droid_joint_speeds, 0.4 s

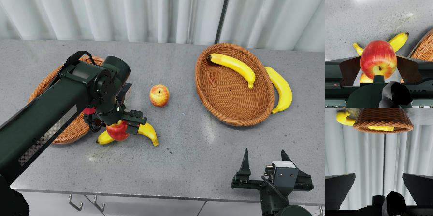R joints 0 3 0 0 3 0, 245 -256 165, 100 -4 -5, 4 100 -2, 84. L joints -23 103 88 -67 0 -8, 335 110 129, 14 -9 -99, 25 97 -5, 66. Camera 3 -11 737, 55 1 -84, 1 -100 0

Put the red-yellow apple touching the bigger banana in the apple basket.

[0.00, 0.00, 0.00, 0.00, 0.00, 0.00, 0.00, 0.13, 0.04, 0.06, -0.01, -0.03, 0.03, 0.69]
